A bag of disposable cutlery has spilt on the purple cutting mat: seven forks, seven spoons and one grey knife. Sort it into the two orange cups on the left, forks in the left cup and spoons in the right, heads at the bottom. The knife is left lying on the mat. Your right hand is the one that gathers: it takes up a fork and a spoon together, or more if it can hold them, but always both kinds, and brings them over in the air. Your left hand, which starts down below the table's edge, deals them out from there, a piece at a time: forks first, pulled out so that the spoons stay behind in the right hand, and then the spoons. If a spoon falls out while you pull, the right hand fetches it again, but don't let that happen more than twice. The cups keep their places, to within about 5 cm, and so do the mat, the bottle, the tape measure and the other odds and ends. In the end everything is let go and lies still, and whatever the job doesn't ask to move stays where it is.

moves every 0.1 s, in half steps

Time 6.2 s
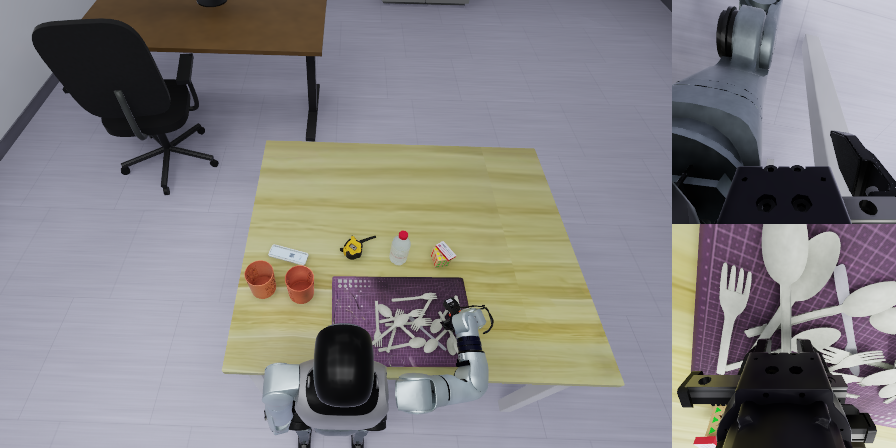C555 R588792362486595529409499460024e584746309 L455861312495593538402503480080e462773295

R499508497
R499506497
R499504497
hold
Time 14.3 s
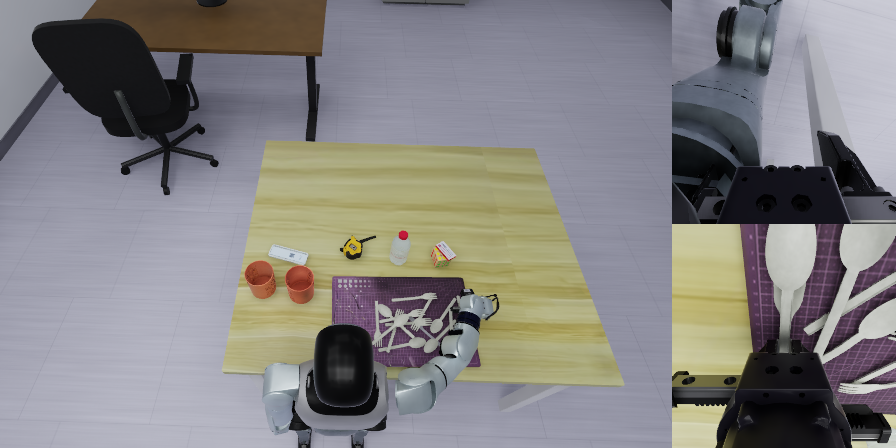C555 R602795370498597524400500494009e577741327 L455861312496593538402503480058e462773295

R496502498
hold
hold
hold
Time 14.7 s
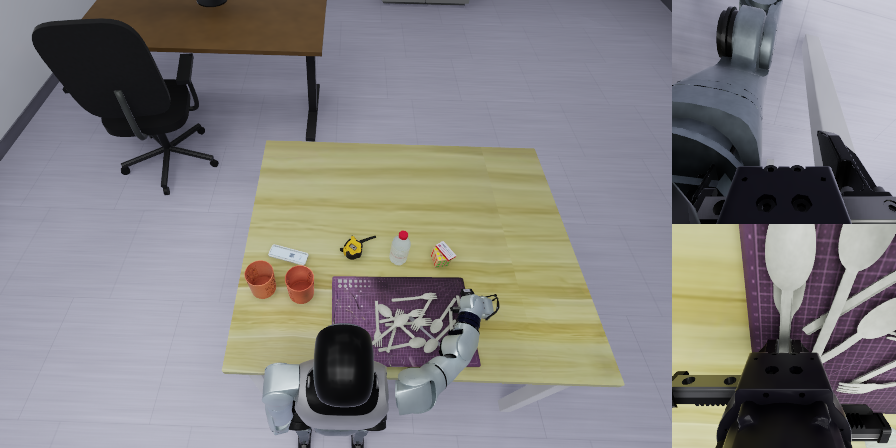C555 R602795370498597524400499493009e577741326 L455861312496593538402503480058e462773295

R500466500
R500430500
R504440500
R506468501
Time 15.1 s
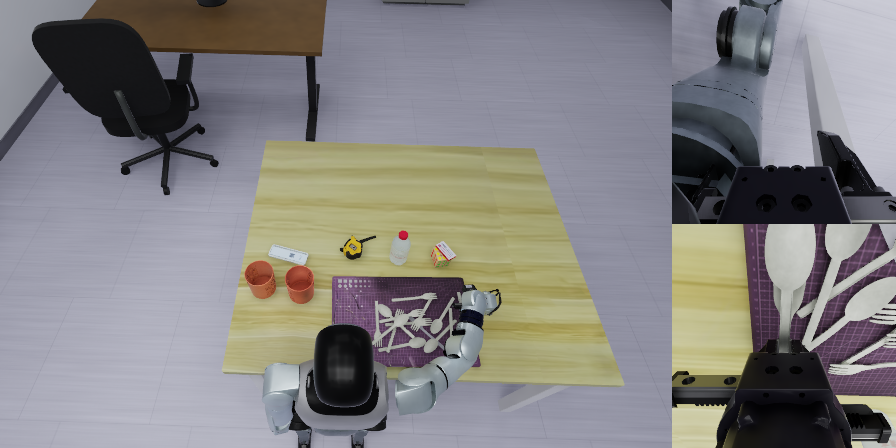C555 R601788370495597524400497492009e579739325 L455861312496593538402503480058e462773295

R506490501
R511490500502502494491
R511490500502502494492
R511492500504502495491
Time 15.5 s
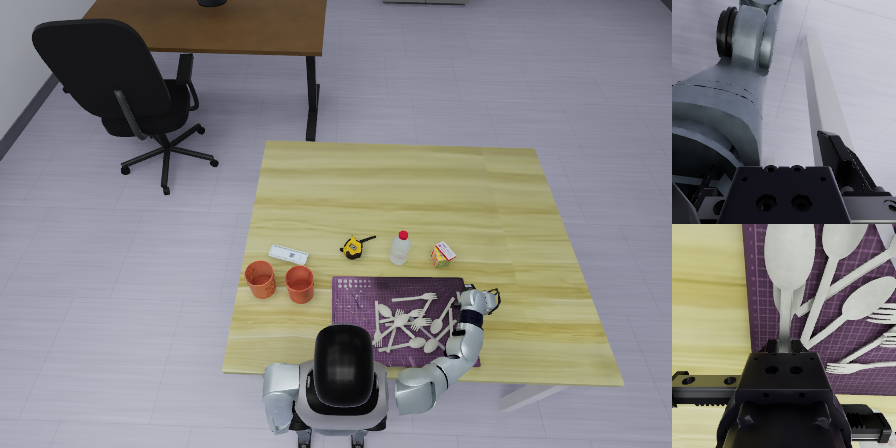C555 R601788370496597524400498492009e579739325 L455861312496593538402503480058e462773295

R509494499
R506496501
R504498502
hold
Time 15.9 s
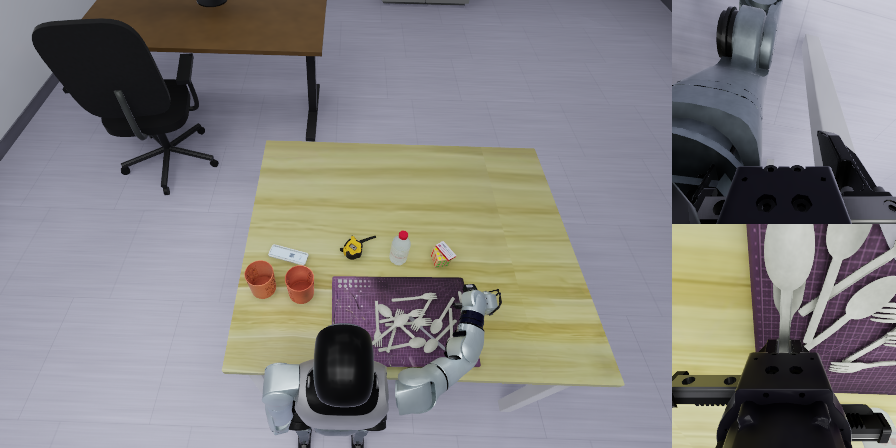C555 R602787370497597525400499493009e579739325 L455861312496593538402503480058e462773295

hold
hold
hold
R490478524504488495492
R480458546511474489492
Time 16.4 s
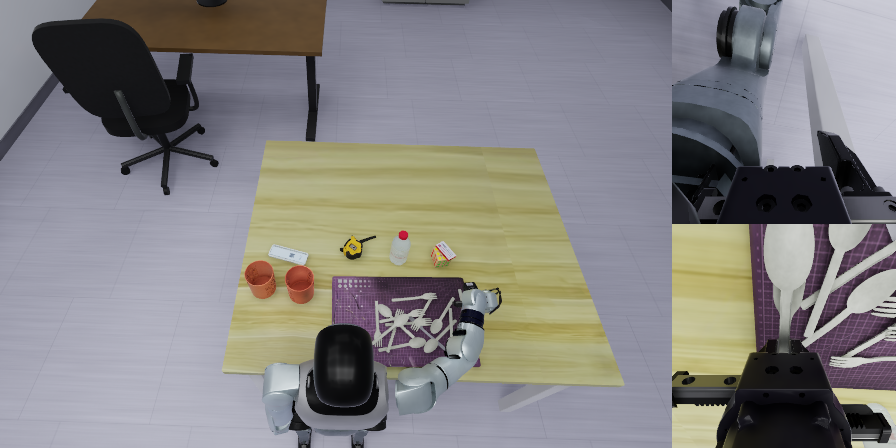C555 R601785372498596527401501490009e579738325 L455861312496593538402503480058e462773295

R468450556514464487492
R459452556514458487492
R454446557515458489492
R450444557517458490492
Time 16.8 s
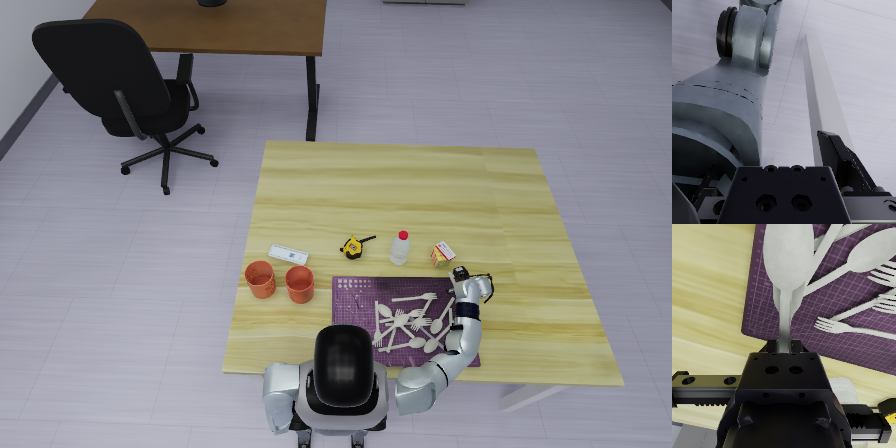C555 R595775383497593537406510468009e578735328 L455861312496593538402503480058e462773295

R440446553518460493492
R434444552520460493492
R423440552521458496492
R419438552522458499492
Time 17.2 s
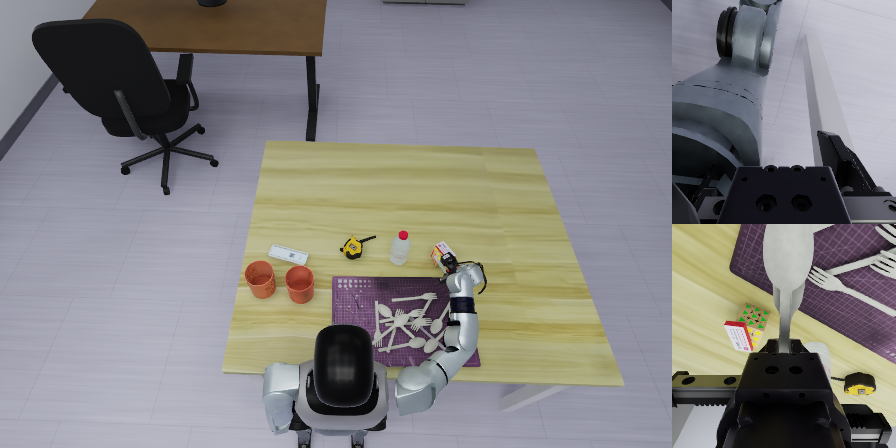C555 R584764392491588547416518449009e577732330 L455861312496593538402503480058e462773295

R414438548523460501492
R409438544525462502492
R407456539525464507492
R404472535525464508492
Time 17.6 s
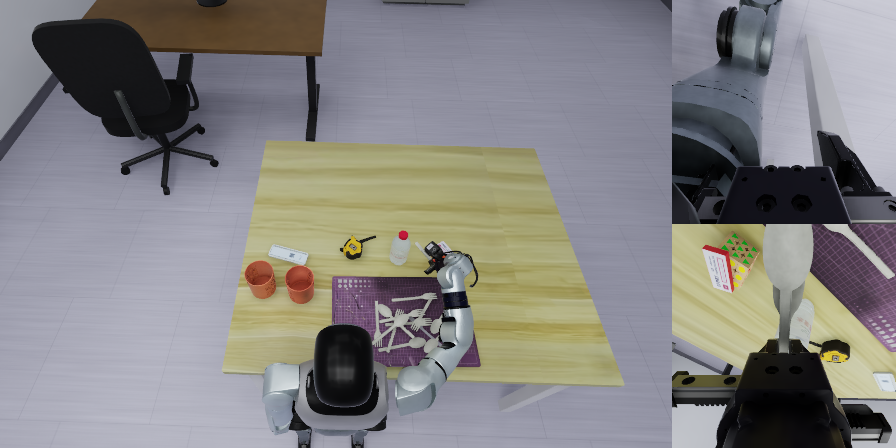C555 R570755400479580556428526436009e574731333 L455861312496593538402503480058e462773295

R426484525520474509492
R427494519519476510492
R419498517521474513492
R424496515519476512492
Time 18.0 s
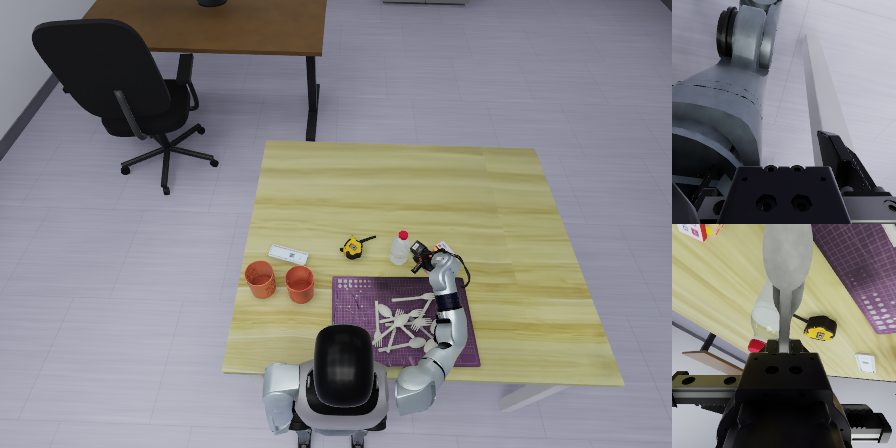C555 R558755403467573561437531429009e572735334 L455861312496593538402503480058e462773295

R423492513520476515492
R417494512522476516492
R423494508519478517492
R422490504521480518492
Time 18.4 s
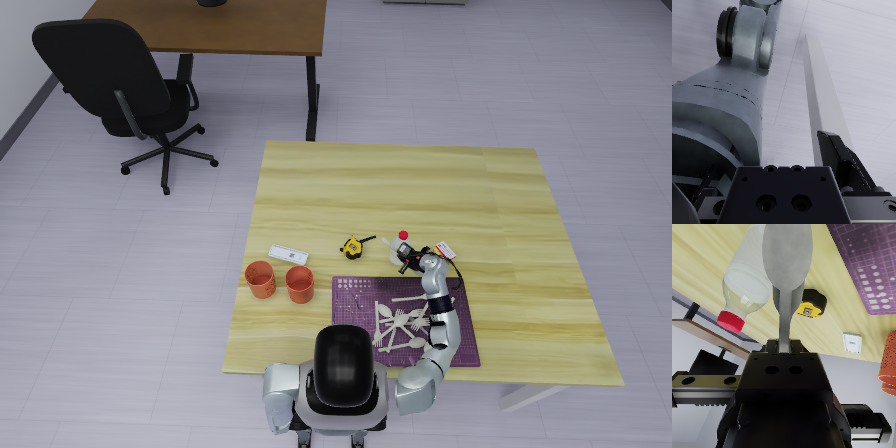C555 R546755405455563563443534425009e570740334 L455861312496593538402503480058e462773295

R415488501521478522492
R422488499517480520492
R424482496518482523492
R417482491521480526492
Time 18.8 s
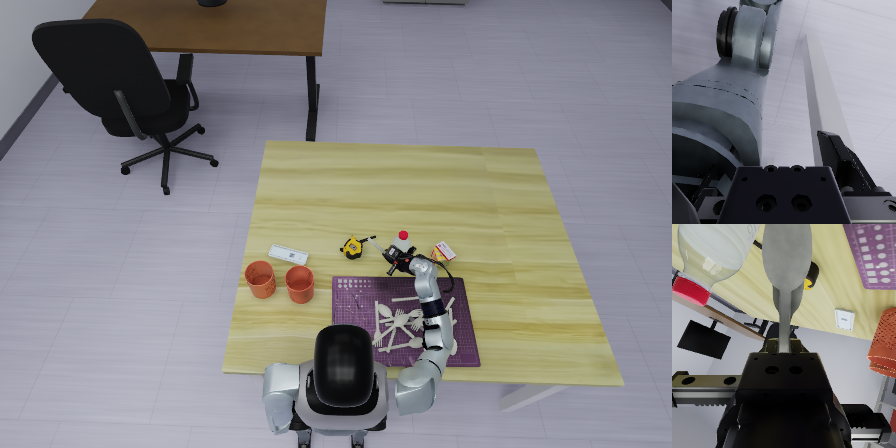C555 R534755405443551564447536423009e567745334 L455861312496593538402503480058e462773295

R428484491518482523492
R429478487519484528492
R423476482519484532492
R435478483514486528492
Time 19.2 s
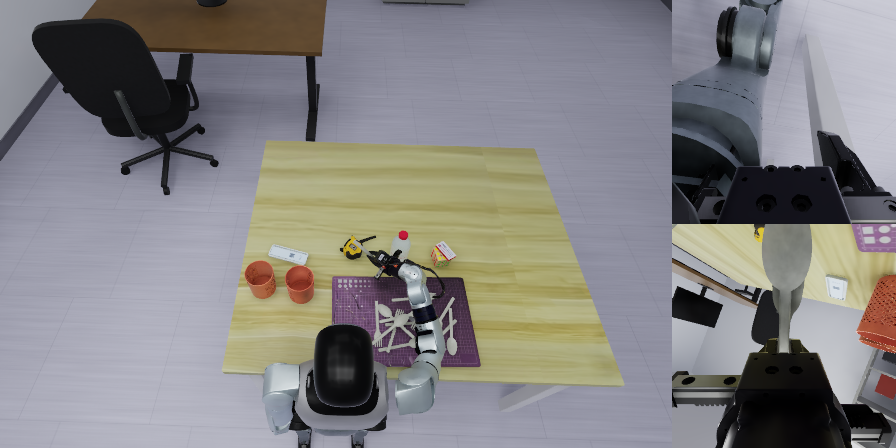C555 R522753403431536563448535422009e563751332 L455861312496593538402503480058e462773295

R440472483514488528492
R437474480514488534492
R444480478512490529492
R455476479511492531492
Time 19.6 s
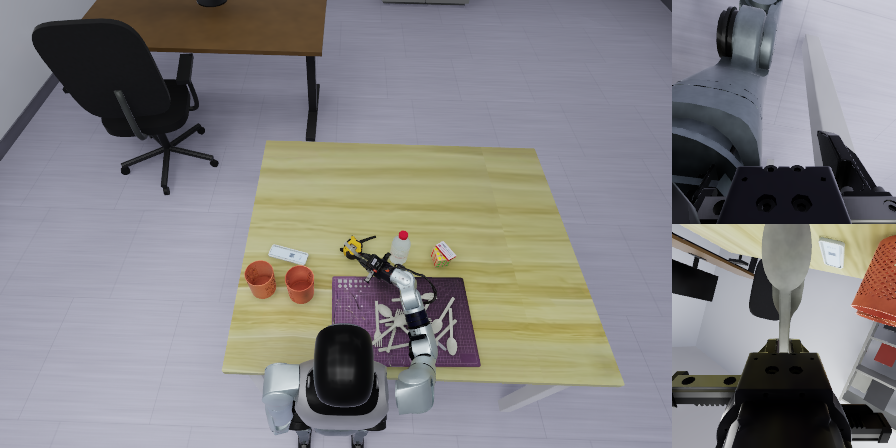C555 R514751400424521562446533422009e559756330 L455861312496593538402503480058e462773295

R457474479508492532492
R457476479508492532492
R465476481506496531492
R469478480506496531492
